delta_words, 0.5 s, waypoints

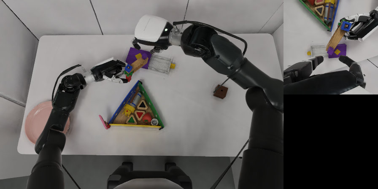R -5 606 367, -8 99 7, -94 -10 32, 36, tips -12 124 171, -9 183 169, -14 119 104, -35 126 109, -55 129 107. L -77 737 316, 84 14 -53, 53 2 85, 14, tips 2 132 172, 0 169 169, 10 120 106, 31 124 110, 49 127 105. Camera 849, -3 95 32, 100 3 0

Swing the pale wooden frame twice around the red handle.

R left 6 down 34 near 5 tipnear 1 tipleft 1 open 6t500500500i500500500 L left 1 up 1 away 2 tipaway 0 close 14t500499500i500499500
